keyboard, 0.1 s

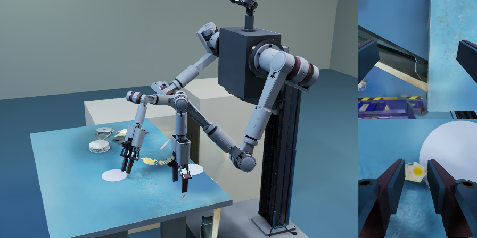R -231 839 1653, -25 90 -36, -73 6 68, 24. L 4 756 1351, -2 100 0, -37 0 93, 78. Camera 883, 0 34 94, 100 0 0

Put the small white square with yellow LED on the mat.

R> d22 f1 s25 k2 q5 j2 x11
